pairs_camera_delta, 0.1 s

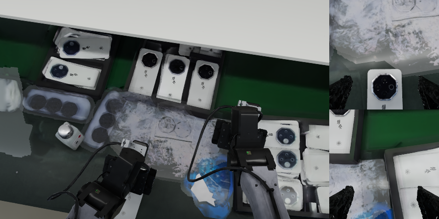R 202 60 874, 15 -20 97, 97 22 -10, 85. L -83 161 875, 17 -14 98, 95 29 -12, 90. Camera 951, 0 -37 -93

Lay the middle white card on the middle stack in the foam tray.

R: position x=-1 y=-1 z=-1 rotation rx=+0.3 ry=-0.7 rz=+0.0 grip=-1 | L: position x=-10 y=+31 z=+5 rotation rx=-1.6 ry=-1.4 rz=-0.3 grip=+1
